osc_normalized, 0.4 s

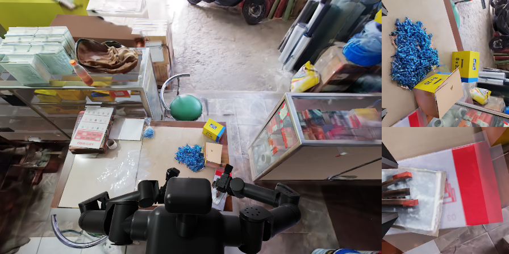R 255 -198 38, 0 0 -100, -41 -91 0, 57. L 302 53 200, 73 -37 -58, -46 -89 0, 105. Camera -13 -4 1361, 48 1 -88, 5 -100 2

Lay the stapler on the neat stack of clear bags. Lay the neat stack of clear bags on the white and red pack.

[0.002, -0.003, 0.012, -0.002, -0.002, -0.004, -0.10, 0.000, 0.000, 0.000, 0.000, 0.000, 0.000, -0.95]
